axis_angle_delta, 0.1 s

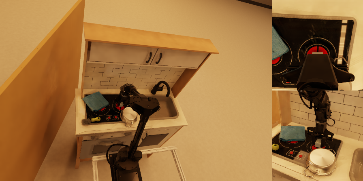R 320 -31 23, 2 -1 -100, 7 -100 1, 24. Camera -206 244 843, 57 -35 -75, -20 -94 29

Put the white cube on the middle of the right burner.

position: -0.3 -0.1 -0.7; rotation: 0.35 0.93 -0.03 0.7; gripper: 3.8
